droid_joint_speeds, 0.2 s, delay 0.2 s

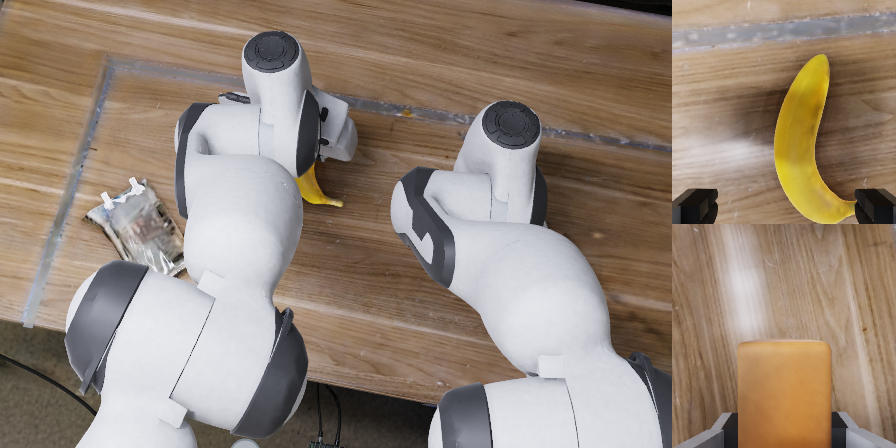R joints 20 31 -9 -115 9 146 -29, 595 -130 99, 0 1 -100, 98 -18 0, 38. L joints -30 42 23 -102 -28 137 62, 640 151 82, -2 -5 -100, -12 -99 6, 76. Camera 155 -5 1285, 30 5 -95, 18 -98 0

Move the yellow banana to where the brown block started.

[-0.03, -0.01, 0.04, -0.01, -0.03, 0.01, 0.02, 1.00, 0.00, 0.04, -0.01, 0.04, -0.01, -0.01, -0.01, 0.00]
